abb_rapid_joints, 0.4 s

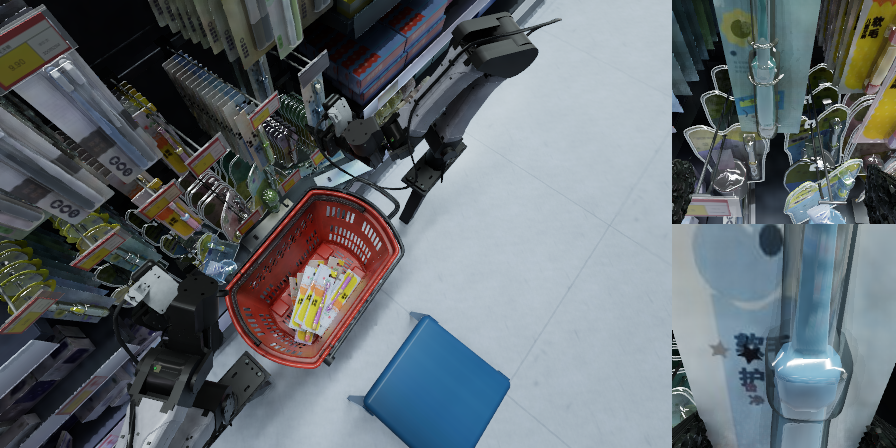R joints 62 80 20 39 60 16, 271 -213 562, 99 -2 -17, -1 -100 5, 60. L joints -61 42 30 -31 -52 -36, 218 284 605, 91 -1 -42, -1 -100 0, 83. Camera -117 162 1239, 24 -27 -93, -75 -66 0
T_ROB_R: MoveAbsJ [61.8,80.0,19.8,39.5,60.3,15.7], vmax, fine, tool0;
T_ROB_R: g_MoveTo 60.2;
T_ROB_L: MoveAbsJ [-60.6,42.2,30.3,-31.0,-52.1,-36.3], vmax, fine, tool0;
T_ROB_L: g_MoveTo 83.4;

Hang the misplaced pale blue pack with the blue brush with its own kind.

T_ROB_R: MoveAbsJ [60.5,81.3,21.2,39.4,58.7,16.0], vmax, fine, tool0;
T_ROB_R: g_MoveTo 20.1;
T_ROB_L: g_MoveTo 84.4;
